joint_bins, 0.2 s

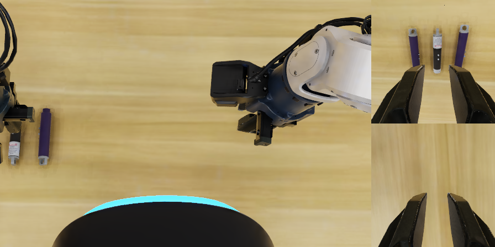R joints -84 -64 92 -22 66 45 29, 239 -69 102, 1 37 -93, 100 -7 -1, 19. L joints -54 65 -62 4 22 -61 -73, 234 195 76, -3 -1 -100, -1 100 -1, 23. Camera 0 1 842, 30 -1 -95, 1 -100 1

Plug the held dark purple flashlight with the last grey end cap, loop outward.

done
